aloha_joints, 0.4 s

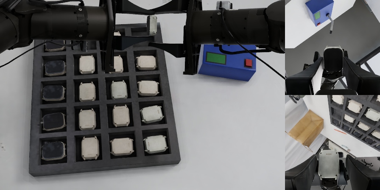R joints -5 95 -62 75 52 36, 353 -53 228, 30 84 -45, -83 0 -56, 52. L joints -15 103 -68 -91 52 -28, 351 -31 239, 21 -93 -31, 82 0 57, 37. Camera -10 0 724, 41 -5 -91, -1 -100 5
[-0.255, 1.803, -1.182, -1.583, 0.899, -0.495, 0.37, -0.087, 1.664, -1.083, 1.311, 0.907, 0.633, 0.52]

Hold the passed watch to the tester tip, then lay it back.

[-0.255, 1.803, -1.182, -1.583, 0.899, -0.495, 0.26, -0.084, 1.664, -1.086, 1.316, 0.882, 0.629, 0.53]
